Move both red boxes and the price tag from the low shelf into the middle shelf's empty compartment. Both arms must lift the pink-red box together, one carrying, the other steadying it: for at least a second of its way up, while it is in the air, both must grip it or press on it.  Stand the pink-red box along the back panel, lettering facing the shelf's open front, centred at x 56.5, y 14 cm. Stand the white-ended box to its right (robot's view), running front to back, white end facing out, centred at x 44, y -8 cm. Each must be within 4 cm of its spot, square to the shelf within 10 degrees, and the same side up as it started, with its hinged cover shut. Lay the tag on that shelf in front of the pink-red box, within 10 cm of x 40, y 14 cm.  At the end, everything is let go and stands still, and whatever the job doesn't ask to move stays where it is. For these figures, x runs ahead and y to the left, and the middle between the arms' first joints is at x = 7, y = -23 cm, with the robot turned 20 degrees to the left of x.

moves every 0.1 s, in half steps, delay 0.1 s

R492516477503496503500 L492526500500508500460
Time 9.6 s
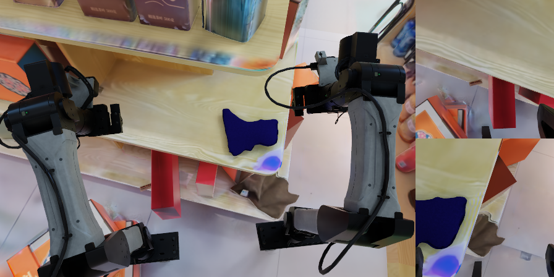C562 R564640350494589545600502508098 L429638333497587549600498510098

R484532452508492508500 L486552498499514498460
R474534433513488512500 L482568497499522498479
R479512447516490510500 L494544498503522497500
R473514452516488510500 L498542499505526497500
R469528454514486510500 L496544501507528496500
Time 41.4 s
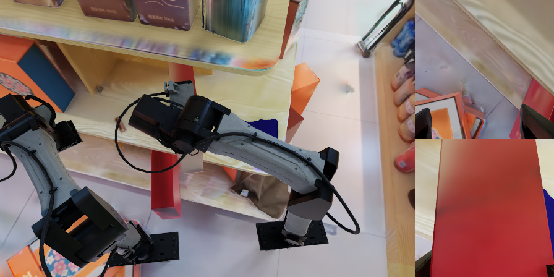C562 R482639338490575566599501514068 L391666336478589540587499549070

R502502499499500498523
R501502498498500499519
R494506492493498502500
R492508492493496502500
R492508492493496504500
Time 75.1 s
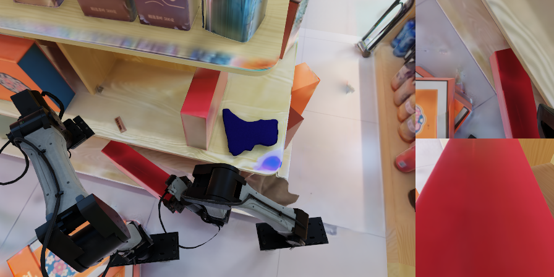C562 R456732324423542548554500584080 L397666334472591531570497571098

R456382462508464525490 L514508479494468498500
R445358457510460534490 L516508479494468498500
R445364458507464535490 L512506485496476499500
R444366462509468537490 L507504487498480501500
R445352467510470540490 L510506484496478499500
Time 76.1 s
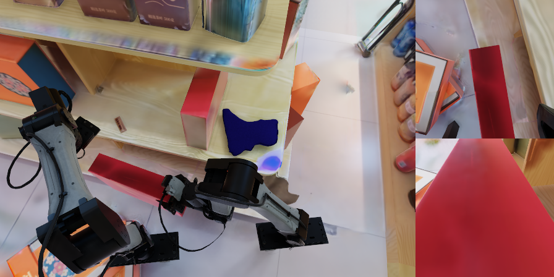C562 R453721318414539534537500593079 L402667331468592522550497587098

R458342485511482544490 L510506486494484500500
R460344487511484544490 L510506486494488500500
R459350489511486544490 L506504491495490503500
R460344487513484545490 L505504489495486503500
R462352488512484542490 L507504489496488501500
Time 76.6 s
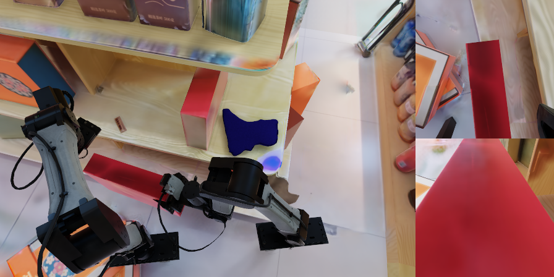C562 R452717318412536533535501594079 L403667330468593519545498589098

R462354488512486542490 L504504491496492501500
R462344486511484544490 L504504491496490501500
R464354486512486542490 L504504491495492503500
R465358484510486542490 L503502495497492503500
R467364485510486540490 L502502494497494503500
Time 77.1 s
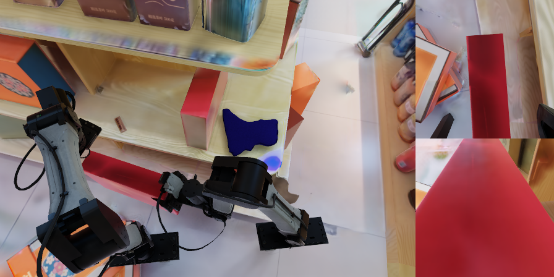C562 R451713318411533532535501594079 L404668330468593517540497591098

R467352485512486542490 L504504491495492503500
R467352485512486542490 L504504493495494503500
R467354485512486542490 L504504493495494503500
R467352485512484542490 L504504491495492503500
R469358486512484542490 L503504490495494503500
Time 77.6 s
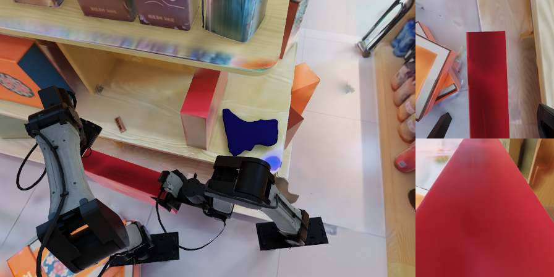C562 R450711318411531532534501594079 L404668330467593516538497593098

R469360484512484542490 L502504492495496503500
R469354486512486542490 L502504492494494500500
R469356484512486542490 L502504492494494500500
R469356486512486542490 L502502494495496503500
R469354486512486542490 L501502498497496503500
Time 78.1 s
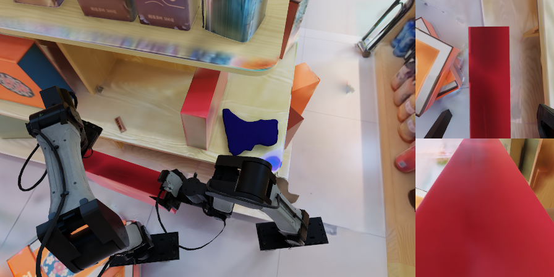C562 R450709318410530532534501594079 L405668329467593514535498594098

R469356484512486542490
R469356484512486542490
R471360484512486540490
R471356484512486542490 L502504499498498499500
R471356484512486542490 L502504499
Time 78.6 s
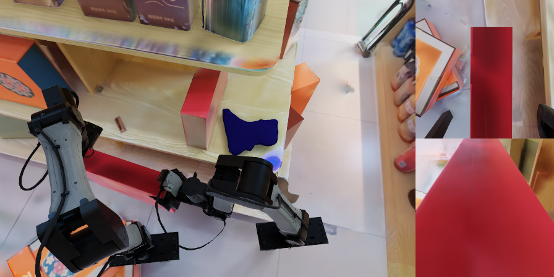C562 R449707318409528532533502594079 L405668328466593512534500594098

R471360486512486540490 L504502499499496498500
R474370487511488536490 L505502497
R476376488510488534490 L504500499501494498500
R478374490512490534490
R478376490511490536490
